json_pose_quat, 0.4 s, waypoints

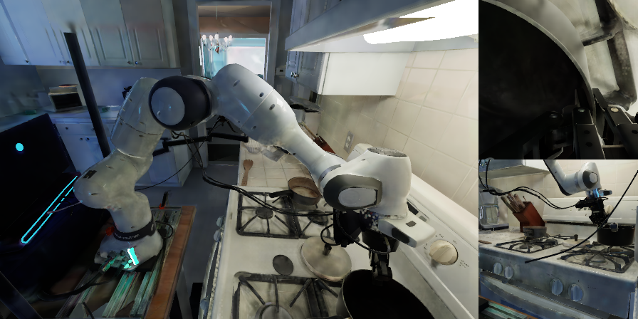R 709 -200 77, 13 -20 -97, 41 90 -13, 4. Camera 348 -495 582, 1 89 -46, 100 -1 0
{"arm": {"position": [0.709, -0.200, 0.077], "rotation": [0.087, 0.204, 0.971, -0.084], "gripper": 0.004}}

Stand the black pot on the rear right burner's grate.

{"arm": {"position": [0.708, -0.200, 0.078], "rotation": [0.085, 0.201, 0.973, -0.080], "gripper": 0.046}}
